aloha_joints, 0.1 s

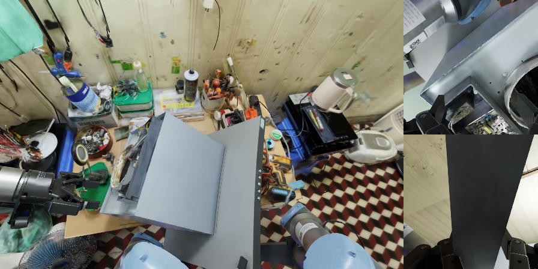R joints 34 -117 -94 -173 64 47, 55 -16 351, 82 -43 37, 18 81 55, 51. L joints -37 -78 -99 -147 68 -61, 286 368 376, -14 -83 -54, 76 26 -59, 87. Camera 122 165 979, 46 -16 -87, -17 -98 9
[-0.642, -1.360, -1.732, -2.572, 1.181, -1.067, 1.00, 0.590, -2.046, -1.637, -3.023, 1.117, 0.812, 0.59]

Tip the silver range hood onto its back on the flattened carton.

[-0.642, -1.360, -1.732, -2.572, 1.181, -1.067, 1.00, 0.590, -2.046, -1.637, -3.024, 1.117, 0.813, 0.46]
